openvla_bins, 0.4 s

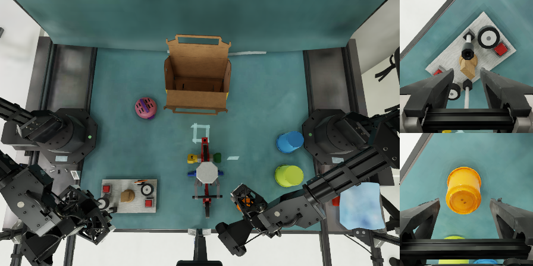R 154 226 668, 1 21 98, -65 -74 16, 65. L -272 214 596, 0 26 97, -72 -66 18, 34. Camera 784, 0 -21 -98

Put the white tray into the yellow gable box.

128 128 128 128 128 128 254 137 121 132 123 112 75 87
